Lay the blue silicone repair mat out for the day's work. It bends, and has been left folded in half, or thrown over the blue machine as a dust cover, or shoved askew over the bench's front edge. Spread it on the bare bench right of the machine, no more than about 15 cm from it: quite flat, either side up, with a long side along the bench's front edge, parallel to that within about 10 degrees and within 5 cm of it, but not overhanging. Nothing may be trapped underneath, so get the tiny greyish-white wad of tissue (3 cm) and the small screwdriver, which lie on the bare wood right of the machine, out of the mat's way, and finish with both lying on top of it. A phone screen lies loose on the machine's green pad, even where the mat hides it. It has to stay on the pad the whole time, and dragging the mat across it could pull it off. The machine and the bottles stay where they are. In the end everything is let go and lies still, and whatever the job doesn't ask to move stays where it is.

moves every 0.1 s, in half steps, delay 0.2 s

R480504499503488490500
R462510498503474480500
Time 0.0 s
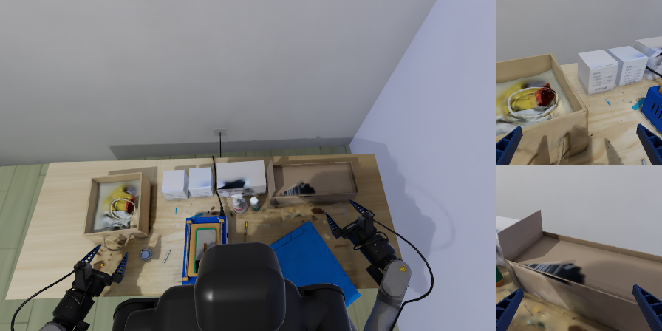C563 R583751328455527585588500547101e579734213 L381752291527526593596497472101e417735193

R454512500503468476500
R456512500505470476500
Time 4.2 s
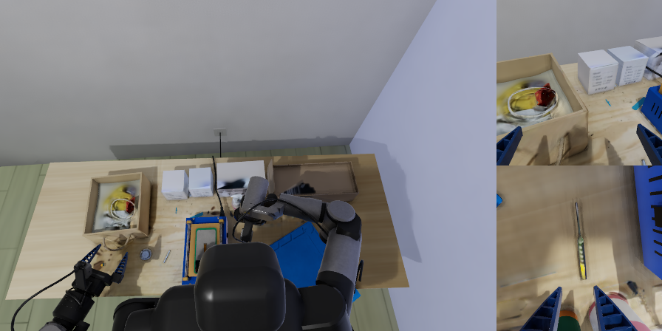C563 R499784324494600499401494516029e564704300 L381752291527526593596497472101e417735193

R490506499500494494500
R490506499502494494500e475468517
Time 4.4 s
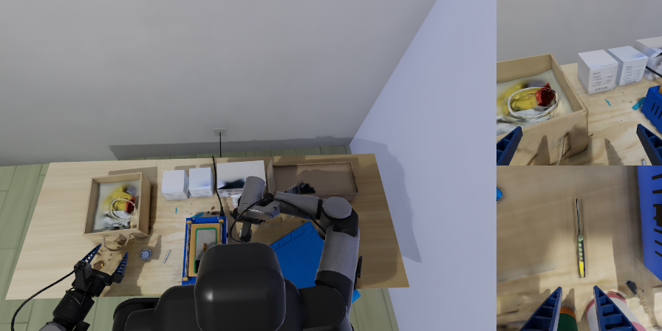C563 R499785324496600499401496513029e562702302 L381752291527526593596497472101e417735193

R492504502502494494500e477460519
R500498506502496496500
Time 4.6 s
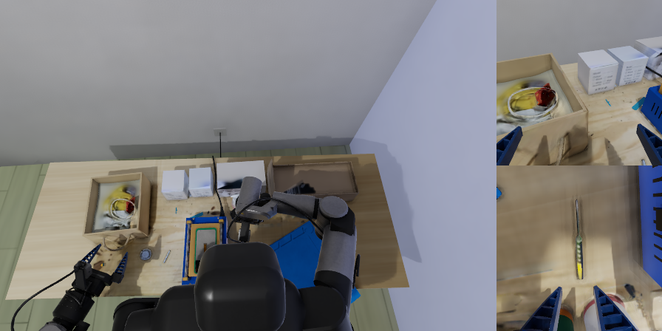C563 R497785324498600499401498511029e560701303 L381752291527526593596497472101e417735193

hold
hold
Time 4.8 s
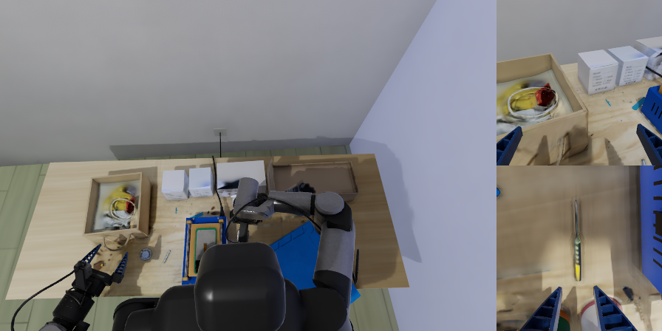C563 R497786324500600500400500509029e558698304 L381752291527526593596497472101e417735193

hold
hold
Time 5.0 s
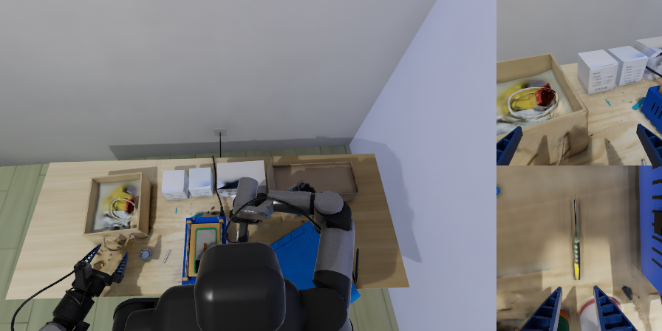C563 R497785324500600500400500509029e557698304 L381752291527526593596497472101e417735193

R500524494
R503544490500502500500
R505550484
R503540486500504498500e492506500
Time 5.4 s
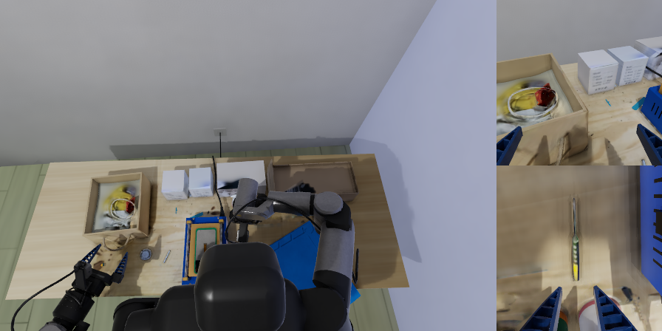C563 R497788324499600501400499509029e557699304 L381752291527526593596497472101e417735193

R501526490e492494504
R500518496
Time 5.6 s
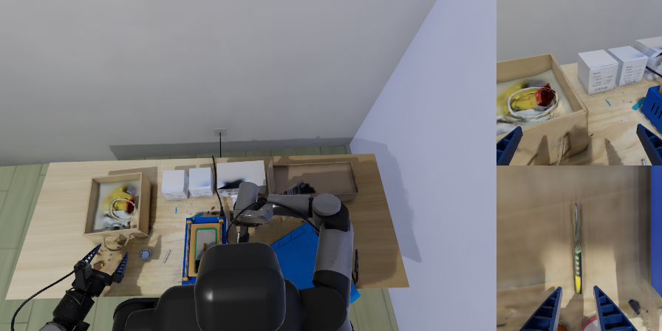C563 R497793323500600500401500510029e557700304 L381752291527526593596497472101e417735193

R500518500
R500518500
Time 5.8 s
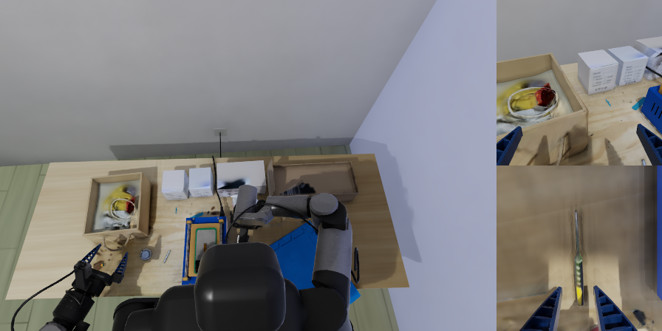C563 R497795322500600501401500511029e556700304 L381752291527526593596497472101e417735193

R500518498
R500514498
